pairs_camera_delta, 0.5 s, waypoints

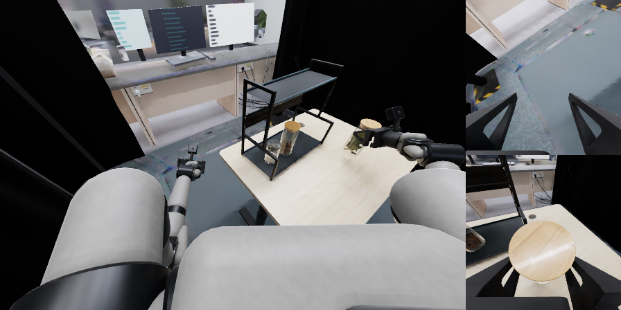R 547 -94 619, -17 -36 92, 98 -15 12, 66. L -220 52 814, -14 -7 99, 98 13 15, 89. Base. Camera 536, -2 -70 -71

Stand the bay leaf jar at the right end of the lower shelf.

R: position x=-178 y=-43 z=+52 rotation rx=-1.8 ry=-16.8 rz=-15.0 grip=-40 | base forward=+0 left=+0 turn_left=-0.1
